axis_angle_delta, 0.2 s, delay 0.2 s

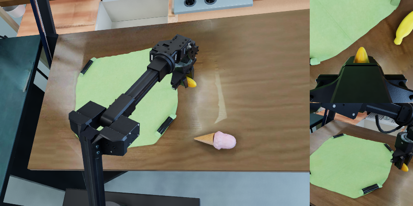R 372 -149 41, -1 0 -100, 87 -49 -1, 21. Camera -1 -250 715, 40 23 -89, 10 -97 -21

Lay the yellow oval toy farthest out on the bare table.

position: 0.2 -0.1 0.6; rotation: -0.93 -0.32 0.15 0.7; gripper: 0.0
